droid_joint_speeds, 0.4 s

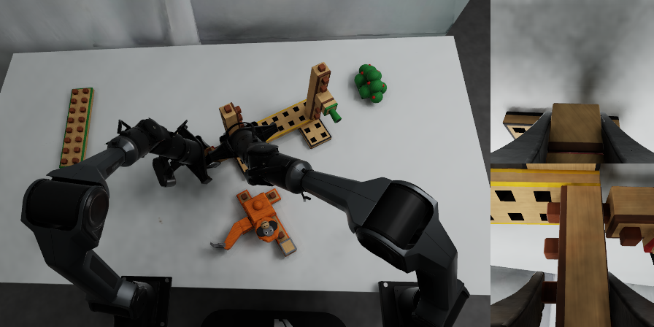R joints 53 119 -81 -56 23 -109, 376 85 112, 64 32 -70, -44 90 0, 43. L joints -8 108 -56 -46 37 -87, 341 155 48, 20 -46 -87, 89 44 -3, 31. Camera -2 -2 869, 37 8 -93, 2 -100 -8

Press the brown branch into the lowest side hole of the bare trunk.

[0.00, 0.00, 0.02, -0.04, 0.00, 0.05, 1.00, 0.01, 0.00, 0.00, -0.01, 0.01, 0.02, 1.00]
